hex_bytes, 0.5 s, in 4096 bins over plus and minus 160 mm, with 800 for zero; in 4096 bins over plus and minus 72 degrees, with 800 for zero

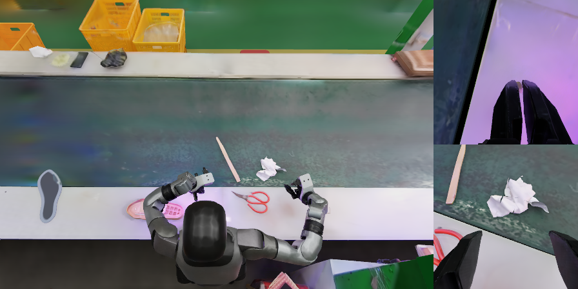R 341 924 416, -29 57 77, 94 2 34, 59. L -56 993 406, 38 92 7, 26 -4 -96, 4. Camera 1052, 1 83 56, 100 -1 0

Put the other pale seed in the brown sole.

80080080080080080041C80081080A7FB7FD7FBFFF
